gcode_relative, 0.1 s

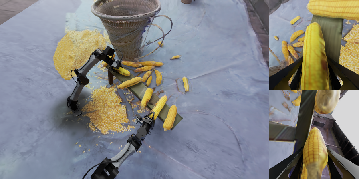R 484 -217 272, 93 36 2, -11 24 97, 52. L 520 290 273, 46 -54 -70, -88 -36 -30, 56. Camera 189 -399 1102, 32 44 -84, 81 -58 0

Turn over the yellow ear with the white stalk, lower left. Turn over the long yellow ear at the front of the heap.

T1 G91 G1 X0.2 Y-0.2 Z3.3 A7.7 B2.6 C0.0 S11.7
T2 G91 G1 X-1.9 Y-0.2 Z3.6 A-0.3 B0.0 C5.0 S14.9
